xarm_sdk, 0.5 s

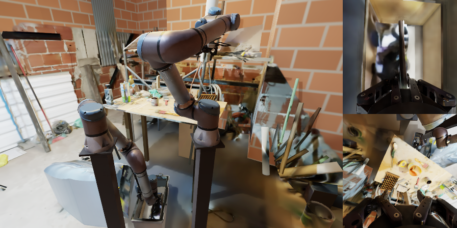R 376 -364 1341, 48 1 -88, 2 100 3, 87. L 293 45 65, 0 1 -100, 19 98 1, 27. Camera -806 -23 1443, 92 -9 -39, -10 -100 -1
right.set_servo_cartesian([375.7, -363.7, 1340.8, 178.3, 28.7, 178.1])
right.set_gripper_position(846)
left.set_servo_cartesian([292.5, 44.5, 65.3, 179.4, 0.0, 169.0])
left.set_gripper_position(263)

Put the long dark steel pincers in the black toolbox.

left.set_servo_cartesian([292.5, 45.4, 64.2, 179.9, 0.1, 169.0])
left.set_gripper_position(452)
